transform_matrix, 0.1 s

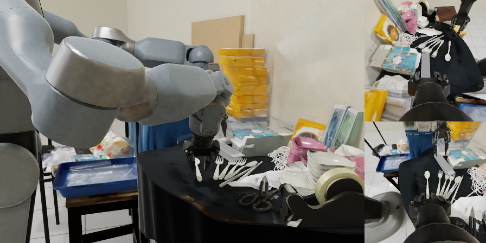R 473 -103 30, 17 54 -82, 95 -30 0, 28. L 637 114 51, -1 -49 -87, -100 1 0, 63. Camera 118 -893 379, 35 91 -24, 93 -36 0
right matrix: 0.248 0.953 0.174 0.473 0.785 -0.303 0.541 -0.103 0.568 0.002 -0.823 0.030; gripper: 0.028
left matrix: -0.012 -1.000 -0.008 0.637 -0.873 0.014 -0.488 0.114 0.488 0.001 -0.873 0.051; gripper: 0.063

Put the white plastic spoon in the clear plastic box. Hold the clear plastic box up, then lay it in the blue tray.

right matrix: 0.250 0.953 0.174 0.473 0.784 -0.305 0.541 -0.103 0.568 0.002 -0.823 0.028
left matrix: -0.015 -1.000 -0.005 0.640 -0.890 0.016 -0.456 0.110 0.456 -0.002 -0.890 0.048; gripper: 0.062
